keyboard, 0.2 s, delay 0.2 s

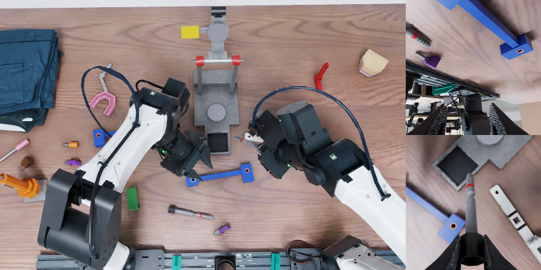R 137 747 233, -35 87 35, 69 -2 73, 17. L 0 768 183, 53 77 -35, 59 -4 81, 33. Camera 891, 0 94 33, 100 0 0

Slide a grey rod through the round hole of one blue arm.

R> x14 L> a4 f15 w17 i1 e14 j2 z9
